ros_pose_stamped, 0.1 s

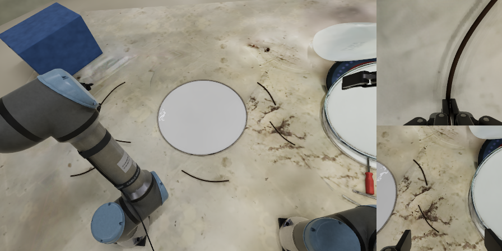R 374 -398 431, 49 -2 -87, -2 -100 1, 88. L 513 642 39, -1 -1 -100, 30 -95 1, 7. Camera -7 3 873, 49 12 -86, 7 -99 -10
right_pose: {position: {x: 0.3736, y: -0.3982, z: 0.4306}, orientation: {x: 0.968, y: -0.011, z: 0.253, w: 0.007}}
right_gripper: {position: 0.0876}
left_pose: {position: {x: 0.5134, y: 0.6422, z: 0.0388}, orientation: {x: 0.988, y: 0.153, z: -0.003, w: 0.004}}
left_gripper: {position: 0.0070}

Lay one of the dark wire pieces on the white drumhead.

left_pose: {position: {x: 0.5143, y: 0.6430, z: 0.0459}, orientation: {x: 0.988, y: 0.153, z: -0.002, w: 0.003}}
left_gripper: {position: 0.0000}
